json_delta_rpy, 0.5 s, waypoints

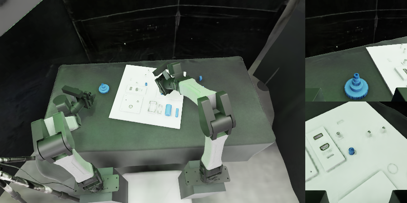R 446 -92 57, 53 47 -71, 66 -75 0, 26. L 434 290 78, 89 -41 -19, -42 -91 0, 29. Camera -117 -12 889, 51 -2 -86, -7 -100 -2

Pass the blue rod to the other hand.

{"right": {"position": {"x": -0.7, "y": -0.4, "z": -1.1}, "rotation": {"roll": 0.1, "pitch": 0.1, "yaw": -0.1}, "grip": 0.08}, "left": {"position": {"x": 0.1, "y": 0.0, "z": 0.2}, "rotation": {"roll": -0.1, "pitch": -0.2, "yaw": 0.0}}}
